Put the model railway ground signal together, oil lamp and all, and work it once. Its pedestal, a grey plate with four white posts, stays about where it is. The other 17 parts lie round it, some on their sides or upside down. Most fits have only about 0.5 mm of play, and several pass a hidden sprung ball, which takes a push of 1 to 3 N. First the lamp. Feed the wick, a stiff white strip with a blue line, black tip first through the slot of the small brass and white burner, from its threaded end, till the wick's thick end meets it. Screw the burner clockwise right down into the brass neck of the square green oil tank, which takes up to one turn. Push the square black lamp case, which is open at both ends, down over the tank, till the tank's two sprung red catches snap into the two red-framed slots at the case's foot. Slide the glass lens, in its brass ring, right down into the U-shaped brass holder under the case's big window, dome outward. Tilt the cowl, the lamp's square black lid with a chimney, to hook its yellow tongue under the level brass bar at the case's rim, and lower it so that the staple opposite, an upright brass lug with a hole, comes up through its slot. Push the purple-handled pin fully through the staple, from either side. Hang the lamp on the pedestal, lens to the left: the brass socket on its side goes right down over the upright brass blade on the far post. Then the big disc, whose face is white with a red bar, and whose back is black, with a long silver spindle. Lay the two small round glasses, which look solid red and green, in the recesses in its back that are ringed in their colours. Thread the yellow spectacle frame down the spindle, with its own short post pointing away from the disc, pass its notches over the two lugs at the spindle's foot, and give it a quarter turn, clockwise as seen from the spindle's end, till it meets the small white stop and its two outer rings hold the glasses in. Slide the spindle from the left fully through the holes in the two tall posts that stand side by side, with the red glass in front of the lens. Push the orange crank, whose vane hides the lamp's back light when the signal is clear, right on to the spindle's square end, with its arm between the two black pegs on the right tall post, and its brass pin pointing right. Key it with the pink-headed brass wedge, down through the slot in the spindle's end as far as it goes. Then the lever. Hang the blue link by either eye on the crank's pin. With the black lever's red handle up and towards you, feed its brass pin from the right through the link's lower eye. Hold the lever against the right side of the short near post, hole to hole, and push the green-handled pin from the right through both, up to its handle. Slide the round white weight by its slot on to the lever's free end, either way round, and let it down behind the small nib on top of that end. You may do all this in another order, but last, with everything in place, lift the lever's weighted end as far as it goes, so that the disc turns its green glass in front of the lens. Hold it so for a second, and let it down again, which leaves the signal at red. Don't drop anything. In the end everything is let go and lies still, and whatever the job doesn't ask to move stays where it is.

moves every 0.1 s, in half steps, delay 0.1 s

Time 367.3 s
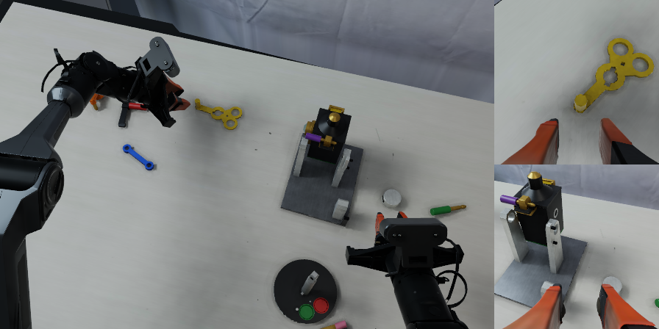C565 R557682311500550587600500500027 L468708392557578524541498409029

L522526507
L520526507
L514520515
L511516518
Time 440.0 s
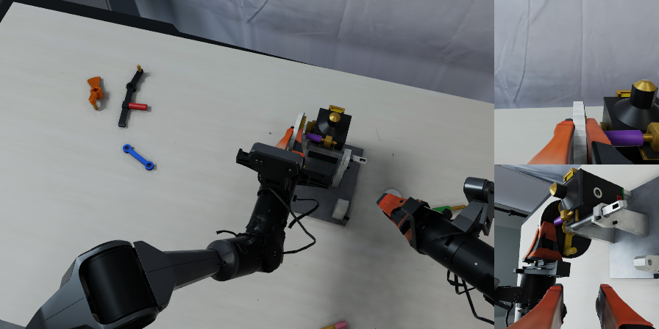C565 R552675314448548570552583482026 L518681353533512594594497467011

L495498505500498502509
L488500509
L486500510501496506500
L486500510501496506500
L483496498503496505500
L480490486
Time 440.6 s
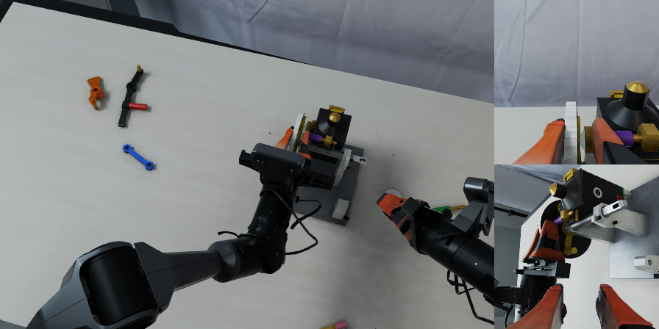C565 R552675314448548570552583482026 L519680352534512593594496466020

L477482473
L472476461
L461464468498498500500
L452454481496498499500
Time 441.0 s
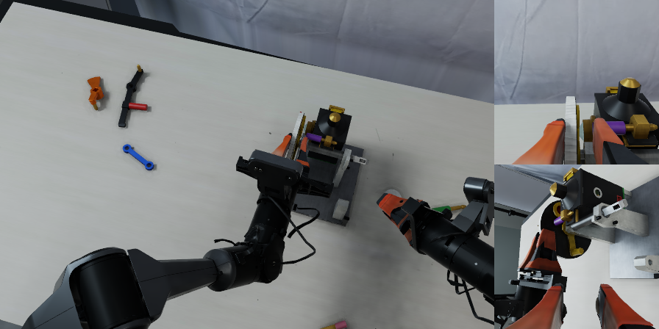C565 R552675314448548570552583482026 L517678346535514593594496465021

L448456523491498496500
L441476564487496497500
L441496578485494499500
L436502585486494501500
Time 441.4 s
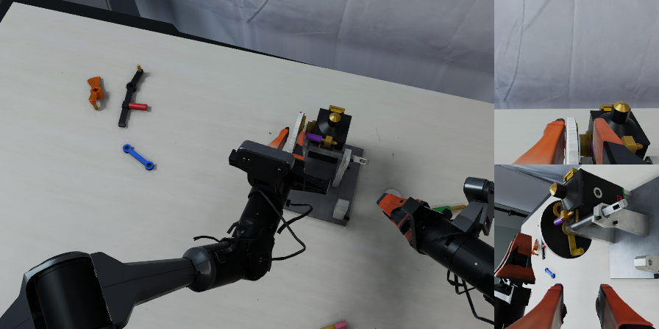C565 R552675314448548570552583482026 L514671350539518590592490462021

L439496589488496501500
L436492594489496498500
L428494594489494498500
L423496591488494501500
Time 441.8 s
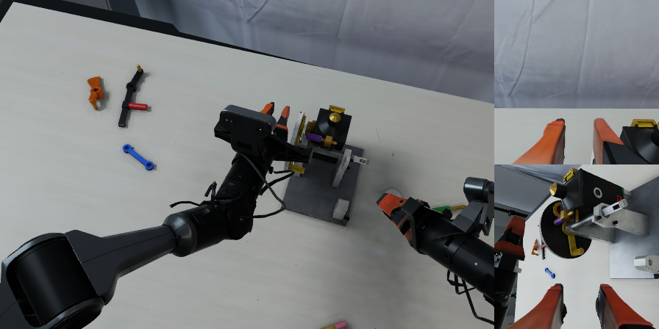C565 R552675314448548570552583482026 L508670362540524588591487462021

L420498587488494501500
L415502582486494503500
L408506578486492503500
L405508574486492503500
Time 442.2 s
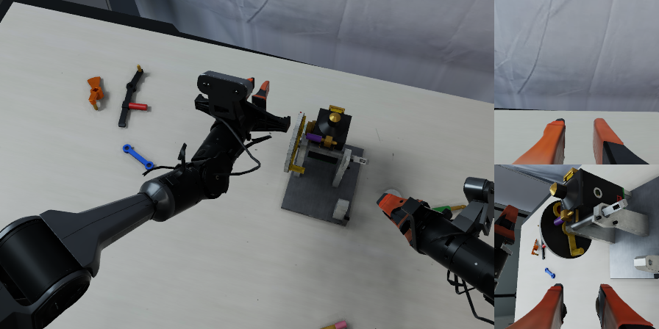C565 R552675314448548570552583482026 L498671376540532586591484463021

L426506553490492502500
L423510547490492502500
L413514550489490505500
L404516554487492505500
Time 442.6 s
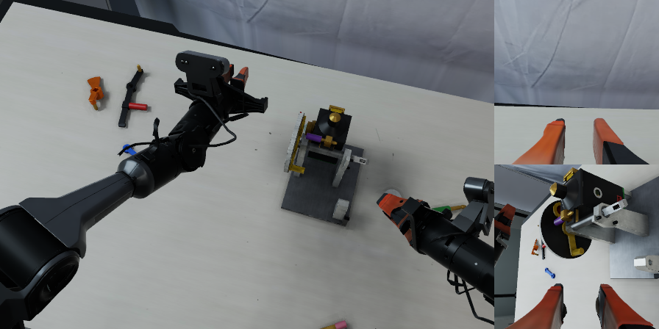C565 R552675314448548570552583482026 L491672381540538584592484464021

L418510545491490504500
L415516539489490505500
L409524539487490505500
L399530541483490506500
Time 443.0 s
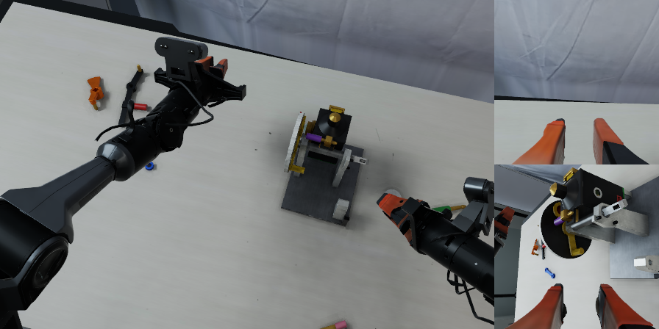C565 R552675314448548570552583482026 L481674387538545581593484466021

L414522535488490503500
L412526529488488503500
L406534527484488504500
L397540527481488507500
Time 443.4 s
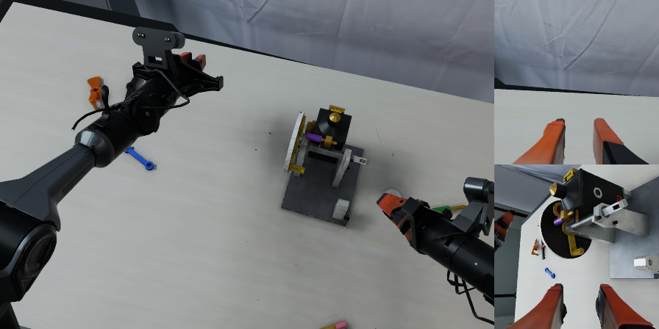C565 R552675314448548570552583482026 L471676390535551579594484469021

L385544526479486507500
L384548522479486505500
L387552517477486506500
L387554511477488506500
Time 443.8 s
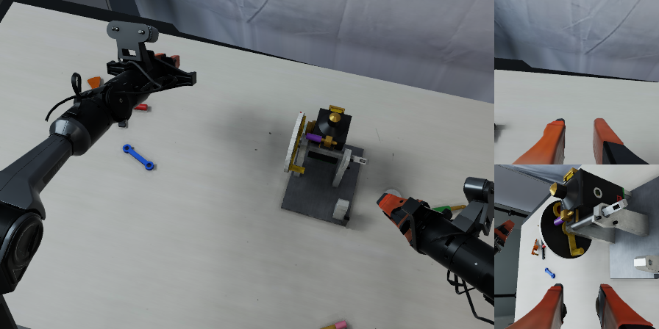C565 R552675314448548570552583482026 L455682393530561573595484475021

L388552506477486506500
L387552503477486506500
L388552498476486504500
L388552494476486504500
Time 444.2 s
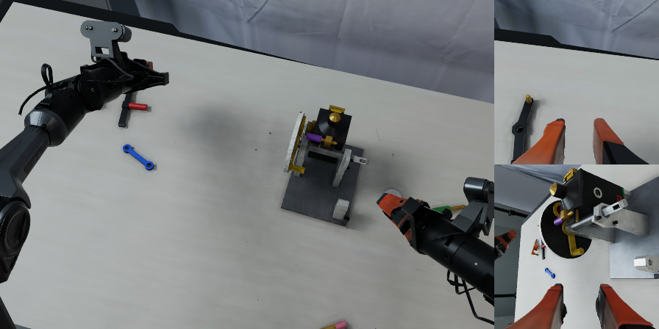C565 R552675314448548570552583482026 L441687393525571566597484480021

L389552492476484502500
L390554490478484503500
L394554487478484501500
L400552485478486501500
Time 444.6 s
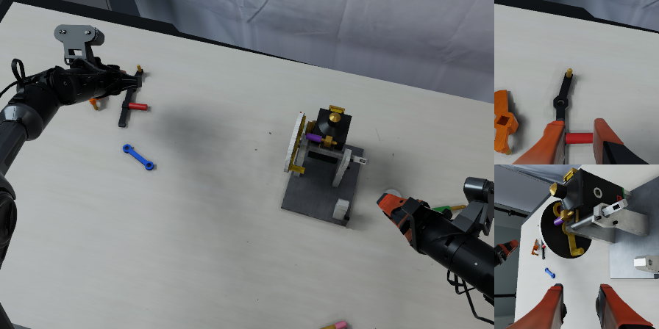C565 R552675314448548570552583482026 L428694391520579559598485487021

L419542489484488500500
L432542492485488499500
L443542495490490500500
L448542498490490500500
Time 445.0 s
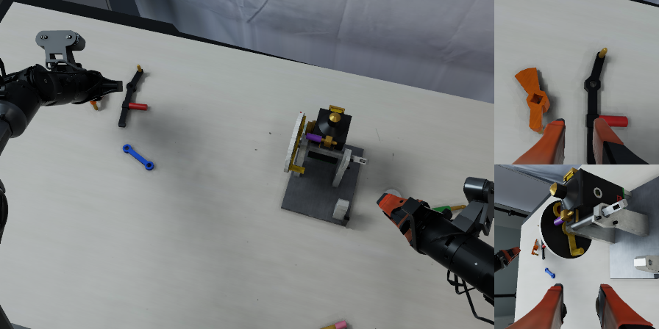C565 R552675314448548570552583482026 L421698390518583554598485490021

L450540498492490500500
L452536499491490498500
L456532498493490498500
L458530498493490498500
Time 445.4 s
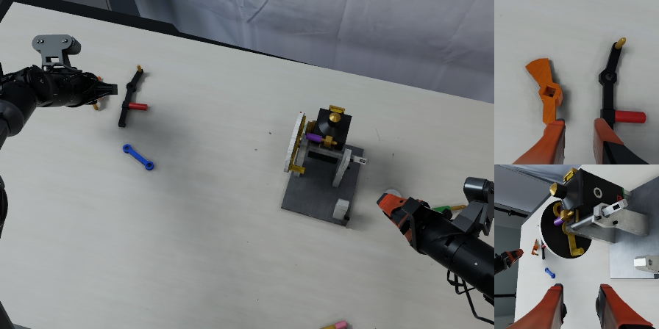C565 R552675314448548570552583482026 L418701390517584551599485492021

L460530497494490499500
L460528497494492499500
L462526497494492499500
L465522498496492499500
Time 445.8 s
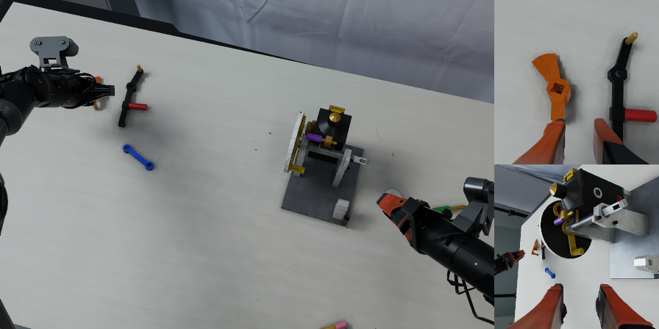C565 R552675314448548570552583482026 L416703390516585549599485493021

L468520497498492499500
L470518497497492497500
L470518497497492497500
L472518496497492497500
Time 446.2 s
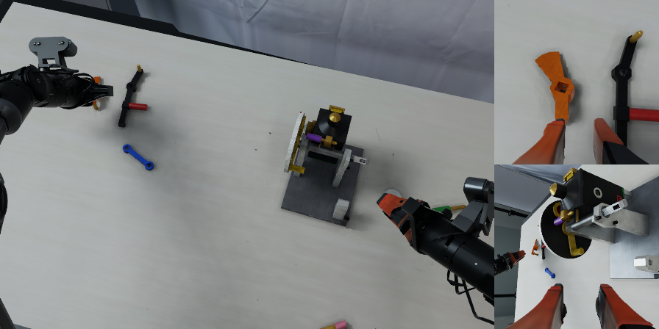C565 R552675314448548570552583482026 L415704390516586549599485494021

L473516498497492497500
L479514499500494498500
L489510498
L496506499
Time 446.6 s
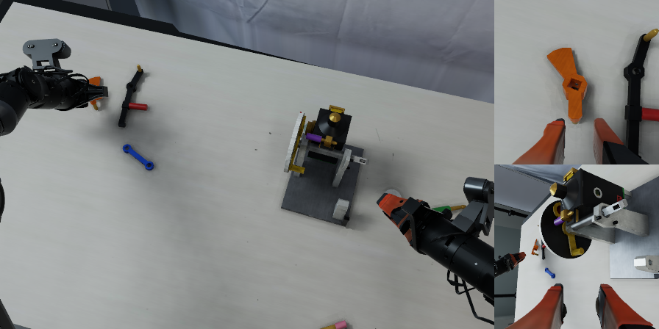C565 R552675314448548570552583482026 L412705390515586549599484497021

hold
hold
hold
hold
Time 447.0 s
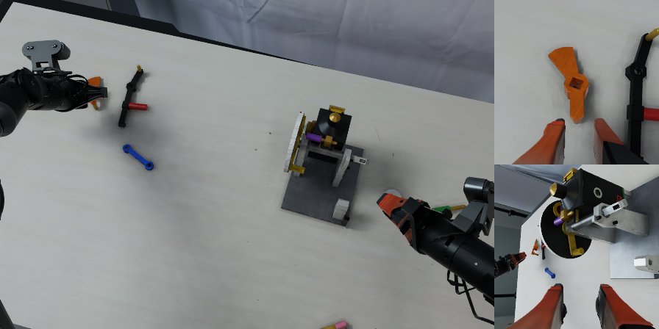C565 R552675314448548570552583482026 L412706390515586549599484497021

hold
hold
L503516512500500500513
L507528519502500500513
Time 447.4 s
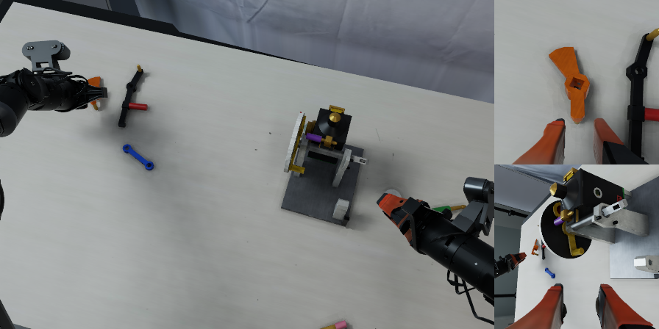C565 R552675314448548570552583482026 L412706390515586549599484497027

L507526521502500501506
L508520523
L508512525
L510510524
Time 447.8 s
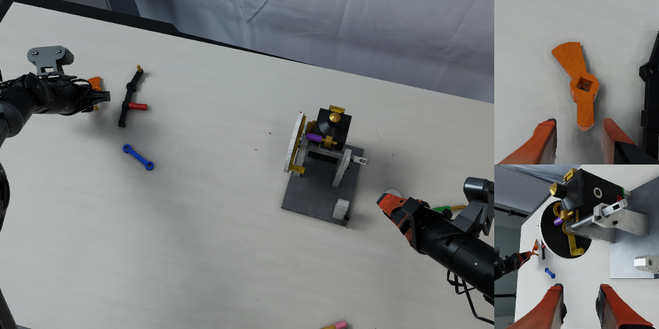C565 R552675314448548570552583482026 L411713392514586549599485498032

L511508520
L510502514
L510500514
L510500516
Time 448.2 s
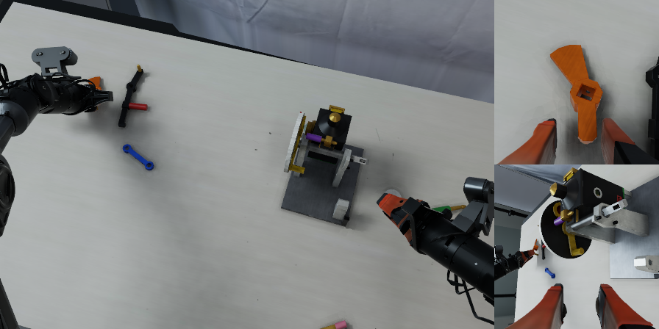C565 R552675314448548570552583482026 L411715393514586549599485498032

L511504518
L510502516
L512500514
L509496510
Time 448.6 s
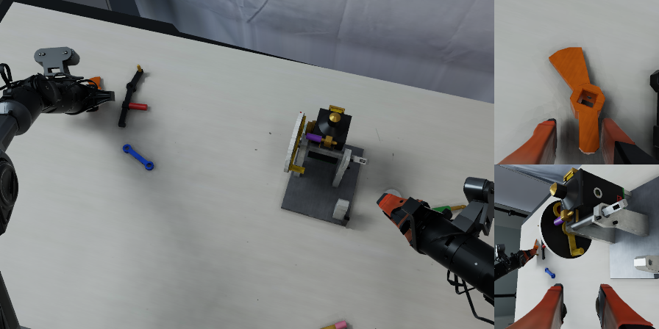C565 R552675314448548570552583482026 L412717395514586549599485498032

L509492510
L508492508
L508492508
L508492508
